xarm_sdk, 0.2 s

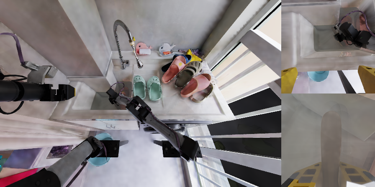R 395 283 -192, 31 48 -82, 58 -78 -23, 20. L 232 357 249, 49 -1 -87, -1 -100 1, 94. Camera 53 -1 556, 49 0 -87, 0 -100 0
right.set_servo_cartesian([395.3, 282.9, -191.5, -164.1, -31.1, 28.5])
right.set_gripper_position(176)
left.set_servo_cartesian([231.9, 356.6, 248.8, 179.5, -29.5, -0.3])
left.set_gripper_position(845)

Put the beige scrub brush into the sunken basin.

right.set_servo_cartesian([390.7, 287.3, -205.7, -161.5, -31.9, 29.2])
right.set_gripper_position(397)
left.set_servo_cartesian([232.0, 356.6, 248.9, 179.5, -29.6, -0.3])
left.set_gripper_position(846)
